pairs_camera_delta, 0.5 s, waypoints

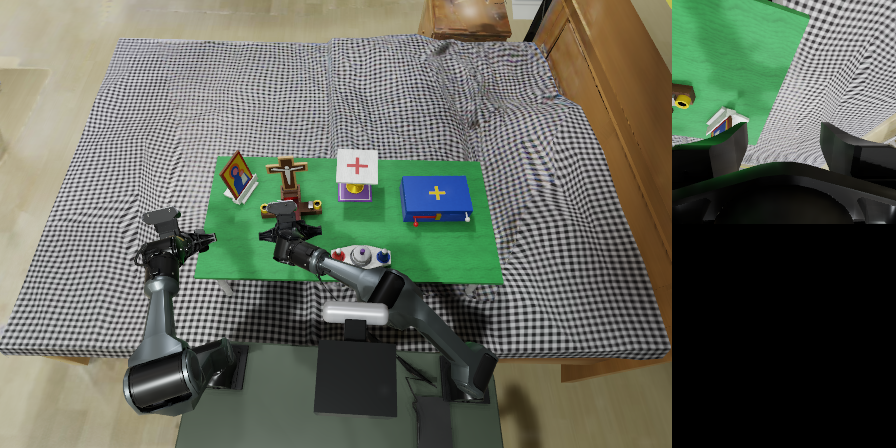R -125 8 1116, -7 -20 98, -100 8 -6, 27. L -372 48 975, -18 -5 98, -96 25 -16, 65. Camera 1347, 2 -47 -88

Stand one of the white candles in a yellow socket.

R: position x=-1 y=+13 z=+59 rotation rx=+0.0 ry=+0.0 rz=+0.2 grip=-1 | L: position x=+0 y=+0 z=+0 grip=+1
